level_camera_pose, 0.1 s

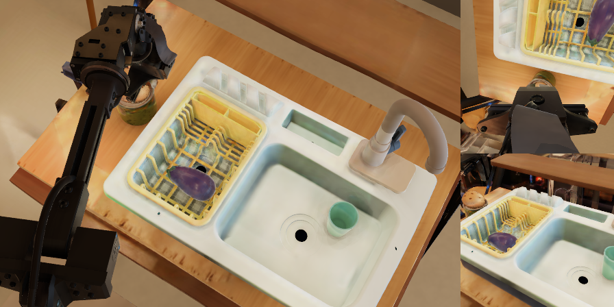R -108 659 414, 6 98 21, -38 21 -90, 5. Camera 790, 0 91 41, 100 0 0
R473665354506598521462521410005

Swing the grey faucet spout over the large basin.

R481662348507596527462528412005
